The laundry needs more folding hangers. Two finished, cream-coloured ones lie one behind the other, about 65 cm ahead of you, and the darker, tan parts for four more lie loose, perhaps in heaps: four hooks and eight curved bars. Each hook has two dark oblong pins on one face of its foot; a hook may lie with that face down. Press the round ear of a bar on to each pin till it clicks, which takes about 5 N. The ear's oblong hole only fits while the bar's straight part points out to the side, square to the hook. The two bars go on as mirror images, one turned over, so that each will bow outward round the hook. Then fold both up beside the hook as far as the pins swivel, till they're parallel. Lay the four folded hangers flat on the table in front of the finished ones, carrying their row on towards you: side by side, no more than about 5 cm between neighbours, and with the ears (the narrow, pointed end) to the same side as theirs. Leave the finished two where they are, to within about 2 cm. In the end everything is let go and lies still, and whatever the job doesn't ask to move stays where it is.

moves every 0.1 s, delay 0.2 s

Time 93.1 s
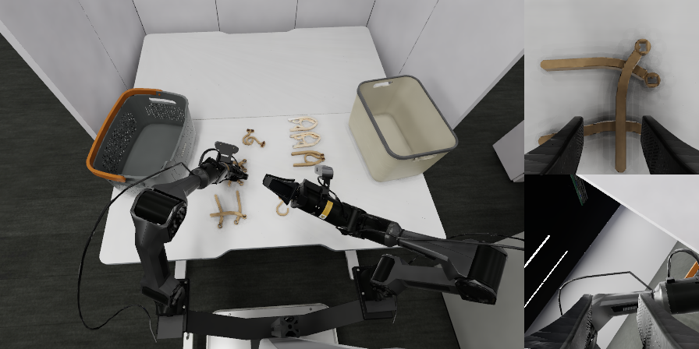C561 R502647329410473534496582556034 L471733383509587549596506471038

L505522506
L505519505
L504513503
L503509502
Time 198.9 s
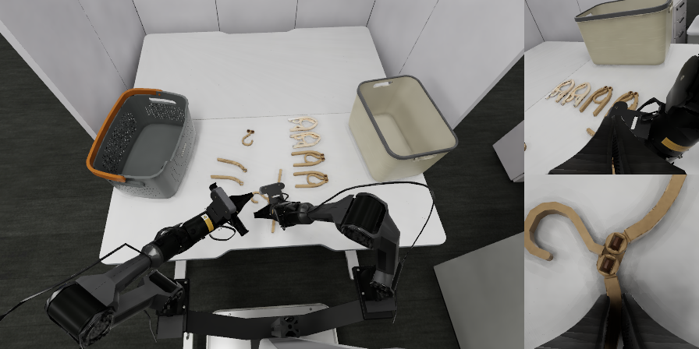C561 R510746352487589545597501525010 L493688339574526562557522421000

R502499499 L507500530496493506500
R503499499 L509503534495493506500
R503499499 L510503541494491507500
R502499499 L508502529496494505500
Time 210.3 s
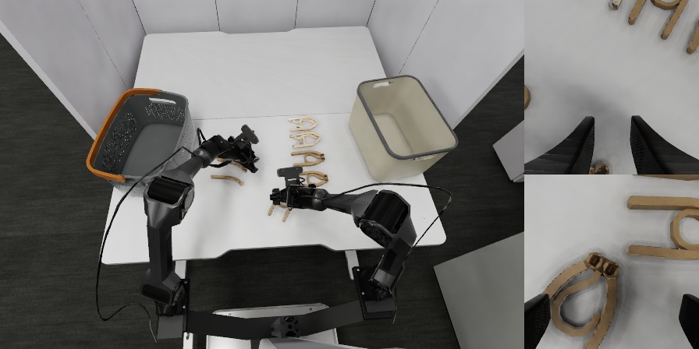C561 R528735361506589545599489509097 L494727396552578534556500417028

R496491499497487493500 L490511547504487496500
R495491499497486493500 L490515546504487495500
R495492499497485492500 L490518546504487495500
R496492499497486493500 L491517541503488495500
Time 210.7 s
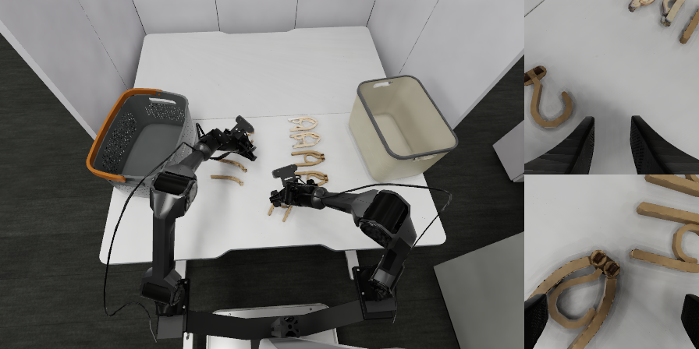C561 R527734361507590543595481524099 L491730410550576543566499425028

R496493499497484492500 L494511527502492496500
R495494498496482491500 L497505515502495497500
R494493498495480490500 L500500508502497498500
R494494498494480490500 L501499507502498499500
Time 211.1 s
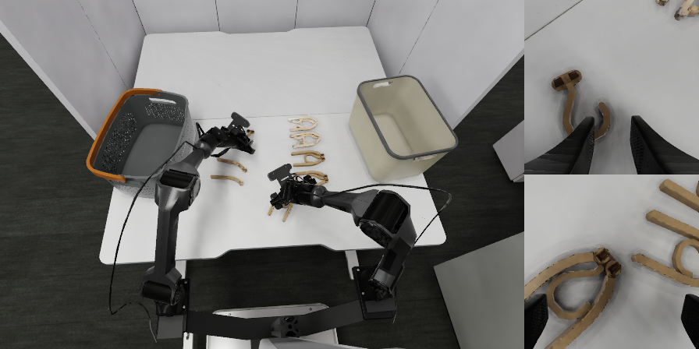C561 R527733361508590542587473541099 L487735419548573549573498431028

R494496497494479489500 L501500506
R495497497494479489500 L501501506
R495497497494478490500 L500501505
R494497496494478490500 L500501503
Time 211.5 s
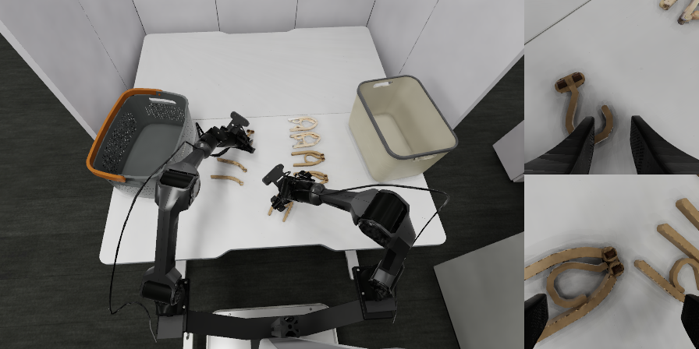C561 R526731360509592539572467561099 L487735420548572550574498432028

R494498496493478491500
R494498497493479491500
R494498497493478491500
R494498497493478492500
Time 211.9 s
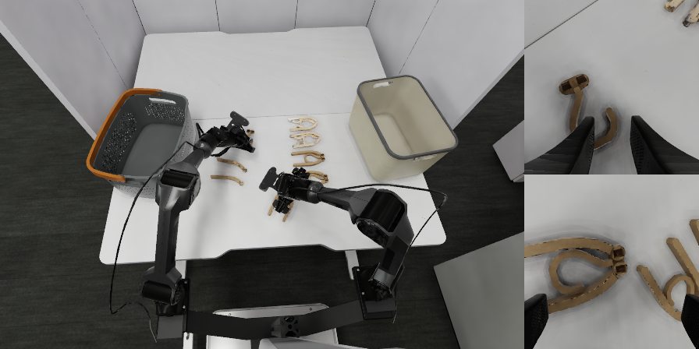C561 R525731360511593536550464579099 L487735421547572551574498433028

R494499496493478492500
R494499496493478492500
R494500497493478492500
R494500497493478493500
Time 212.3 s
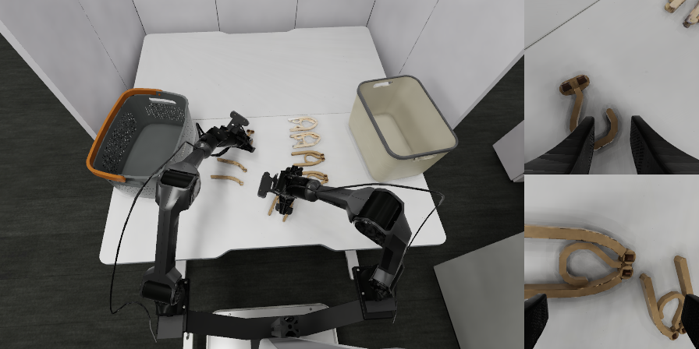C561 R523731359511594532525466591099 L487735421547572551574498433028

R494500497493478493500
R494500497493478494500
R494500497493477494500
R494501497493477494500
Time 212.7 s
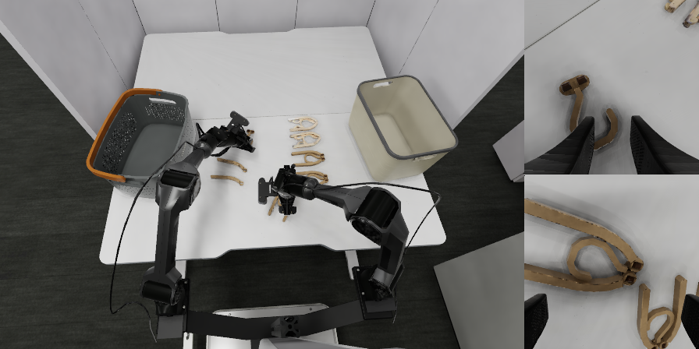C561 R522731358512595529498471596099 L487735421547572551574498433028

R494501497493477494500
R494501497493477495500
R494501497493477495500
R494502497492477495500
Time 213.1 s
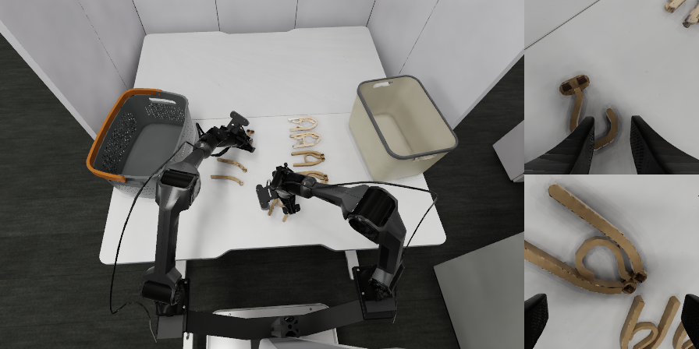C561 R521732358512596526471479593099 L487735421547572551574498433028

R494502497492477496500
R494503496492477496500
R494503496493477497500
R493503496493477497500
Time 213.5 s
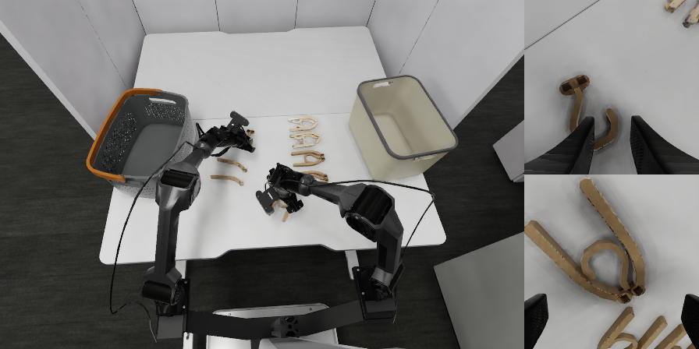C561 R521733357512597522447488584099 L487735421547572551574498433028

R493503496493477497500
R493504497493477497500
R494505497493478498500
R494506497493479498500
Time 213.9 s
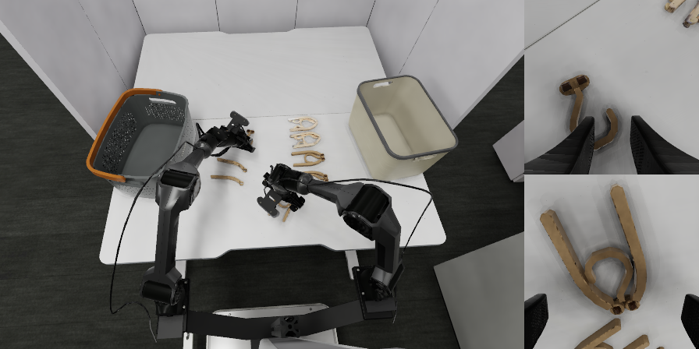C561 R520735357511598518426496568099 L487735421547572551574498433028

R494504497495484499500
R495502497497490500500
R496500498498496501500
R496499498
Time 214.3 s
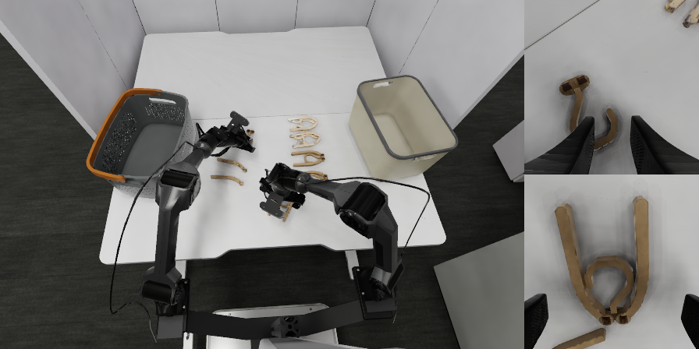C561 R519737356511598515414502550099 L487735421547572551574498433028

R496499498
R496499498
R496498499
R497499500
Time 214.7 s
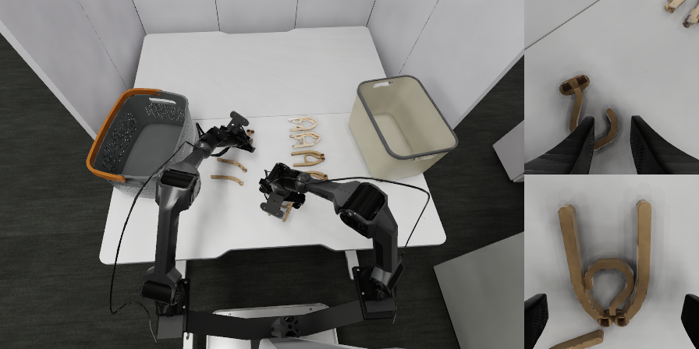C561 R519737356510598514413502549099 L487735421547572551574498433028

R499499500
hold
hold
hold
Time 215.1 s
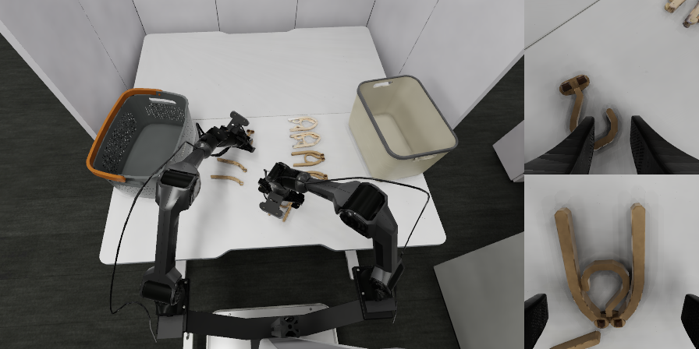C561 R518737356509599514413501548099 L487735421547572551574498433028

R504512498501496498500
R508524497501492496500
R508530498501493496500
R506530501502494497500
R503521503502497499500
R502513503
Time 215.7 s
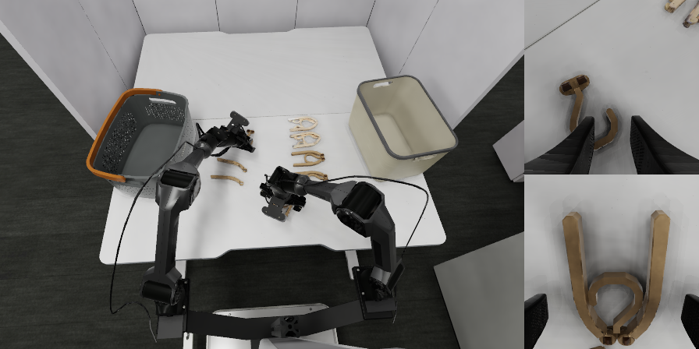C561 R520743355512598514411505545099 L487735421547572551574498433028

R501507502
R502504501
R502503500
R502502500
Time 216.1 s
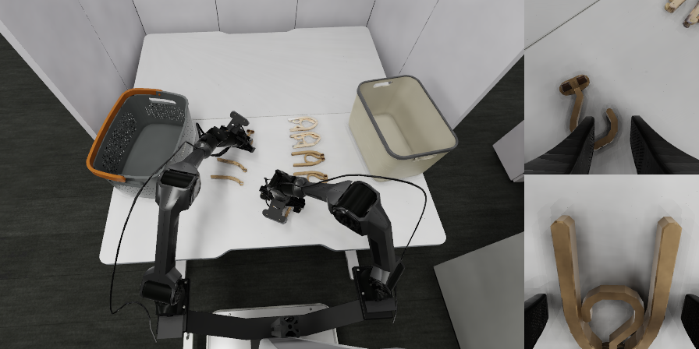C561 R520747355511598515410504543099 L487735421547572551574498433028

R502502500
R502502500
R502502500501499499460
R502502499500499499460
R502501499500500499474
R502501499499500499492
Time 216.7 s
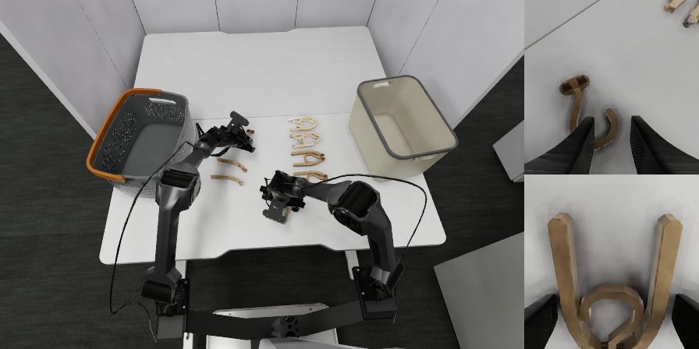C561 R520747356511598516409503542076 L487735421547572551574498433028

R502501499499500499492
R502501499499500499492
R501501498
R501501498
R502488499
R502475499
R507465500500508501490
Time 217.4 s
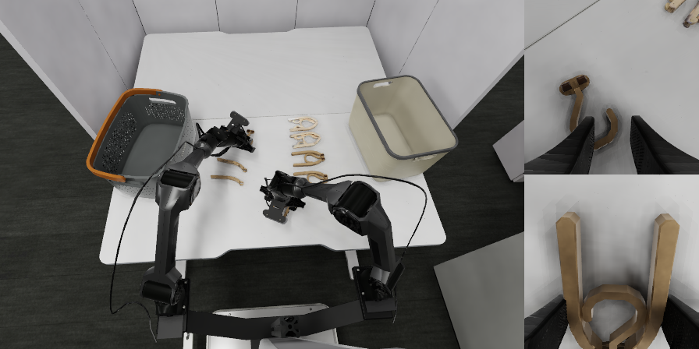C561 R520747356511598516409503542067 L487735421547572551574498433028

R509457504501514504490
R511462506502520506490
R514471507502524505490
R515479506502525505490
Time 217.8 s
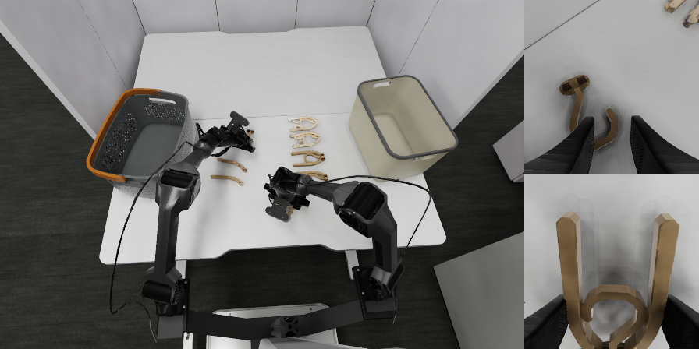C561 R525740354516598513413508549067 L487735421547572551574498433028

R515482505502525505490
R516484504503525505490
R517487503502525504490
R517490503502525504490
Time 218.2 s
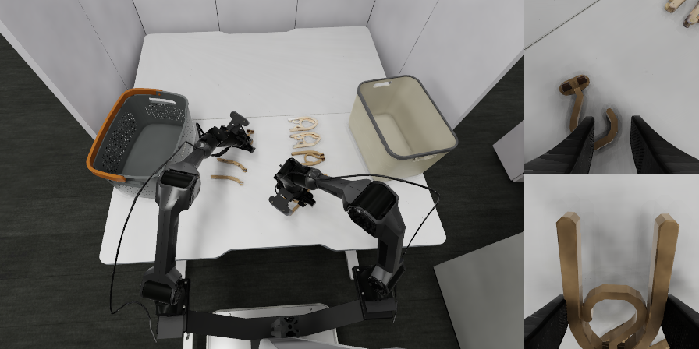C561 R531735356517598509429506570067 L487735421547572551574498433028

R518491503502525504490
R518493502503525504490
R517494502503525503490
R517496503503525503490
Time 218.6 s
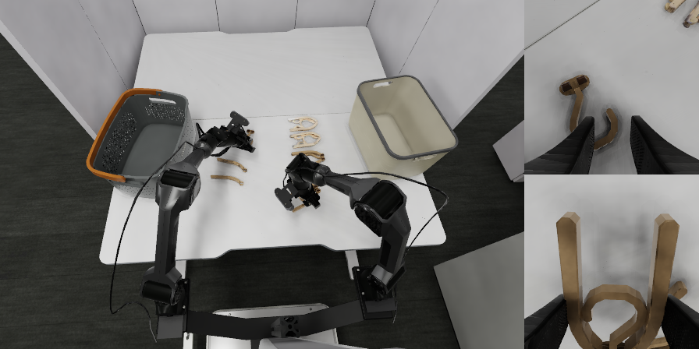C561 R538734356519598505450505586067 L487735421547572551574498433028

R517497503503524503490
R517504503503524503490
R516509503503524503490
R508507505503517504490
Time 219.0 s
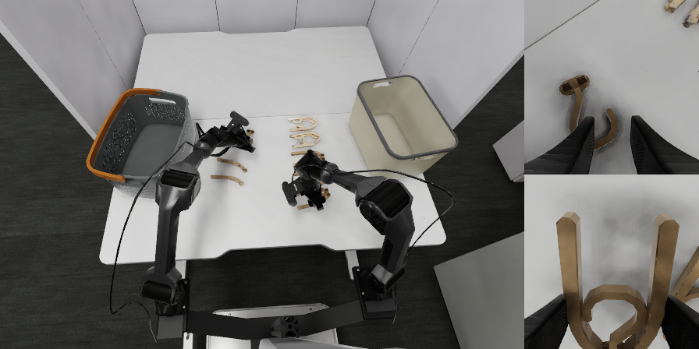C561 R546736356521598500474505597067 L487735421547572551574498433028

R501510506504510504490
R497513506503505504490
R496515505503504503490
R496511505503503503490
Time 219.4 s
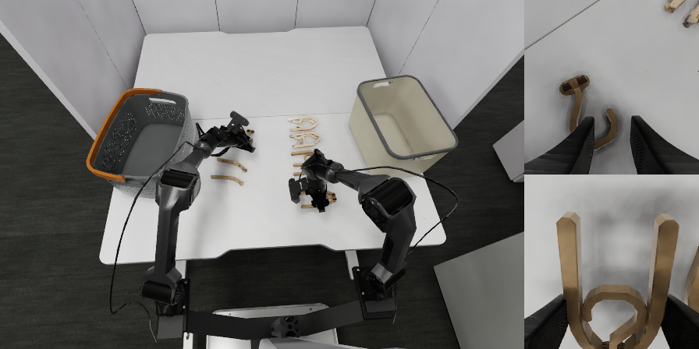C561 R550739356521598498491504600067 L487735421547572551574498433028

R495508505503502503490
R495507506503501503490
R496507506503501503490
R496507506503501503490
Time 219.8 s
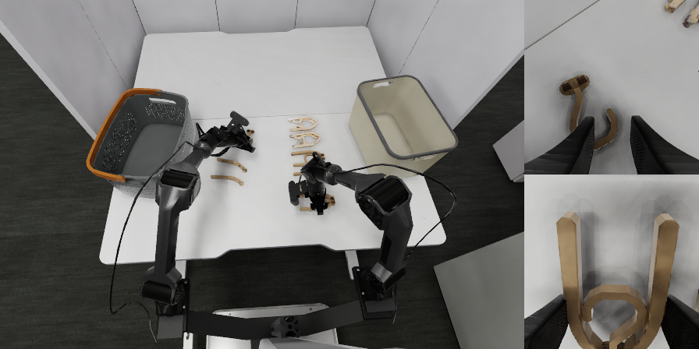C561 R550744355520598497494504600067 L487735421547572551574498433028

R496507507503501502490
R496507507503501502490
R496503507503500502490
R496500507503500502490
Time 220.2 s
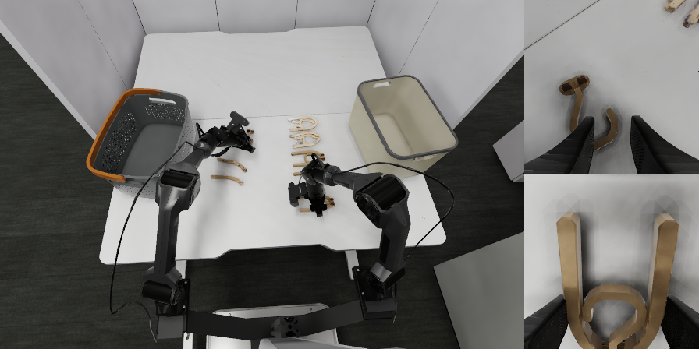C561 R550747355520598497495504600067 L487735421547572551574498433028

R496499507503500502490
R496499507503500502490
R496499507503500502490
R496499507503500502490
R497499506502500502490
R497499505
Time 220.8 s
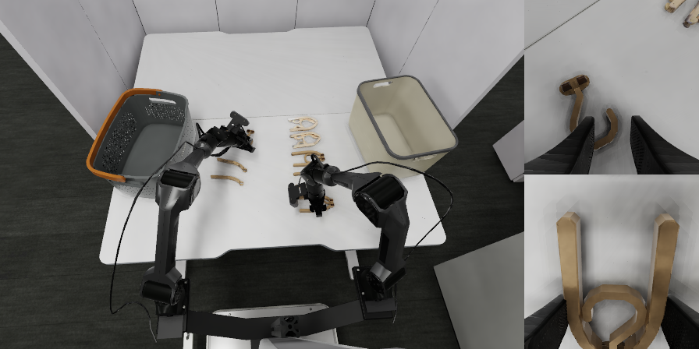C561 R550747355520598497495504600067 L487735421547572551574498433028

R498499505
R498499505502500502517 L504509503
R498499504502500501517 L508519506501501500500
R498499502501499501511 L509524507
L511525506
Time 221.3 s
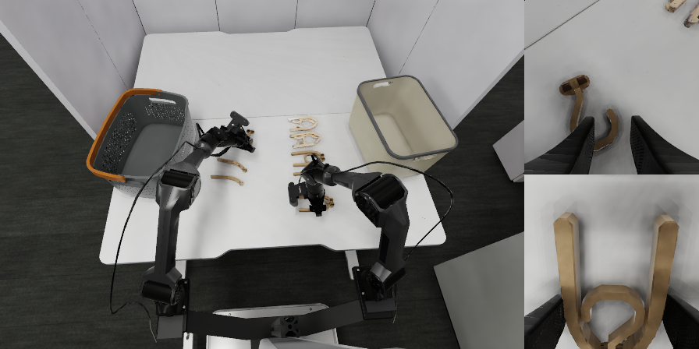C561 R550747356518598499495502600076 L487737422547572551574498433028

R501484497 L510518505
R501469498 L509512505
R499462505506504502460 L507507504
R497462511512509505460 L506504503
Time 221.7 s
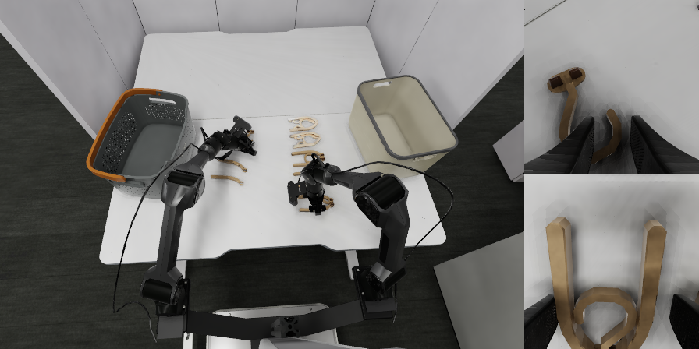C561 R549746357518598500495501600082 L489745424548572551574498433028

R495470515516512507466 L505502501
R495477517518513508485 L505500500
R494481517518512510495 L504499500
R493481516518512511500 L504500500
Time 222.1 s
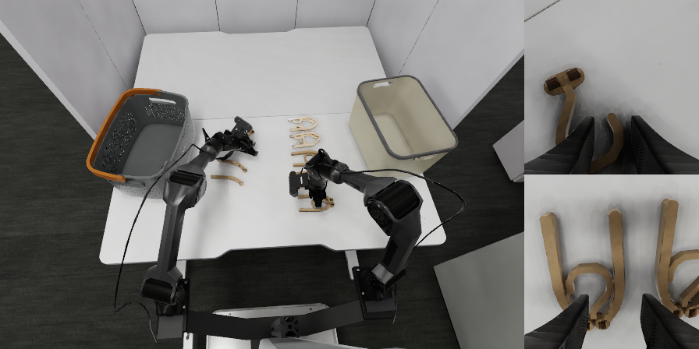C561 R548735362513599511503489599036 L490747425548572551574498433028

R492478515518512513500 L504500500
R491477515518512514500 L504500500
R489475514517511515500 L503499500501501500472
R488474513516510516500 L502499500501501500472
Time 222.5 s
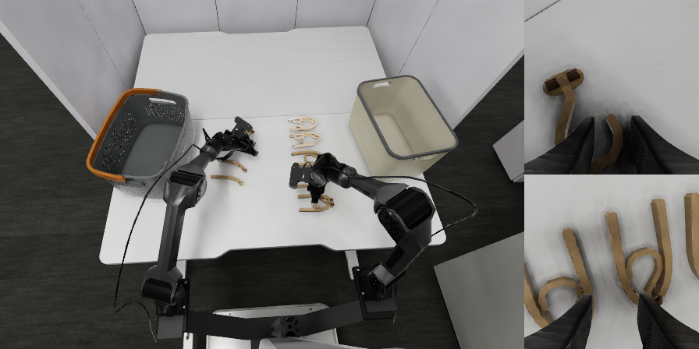C561 R546729367503596529519471594034 L490747425548572551574499433028

R487472510516509517500 L501499500501500500486
R487471509515509518500 L499501500500500500490
R486470506514508520500 L499501499500500500490
R485469505514507521500 L500501499499500500491
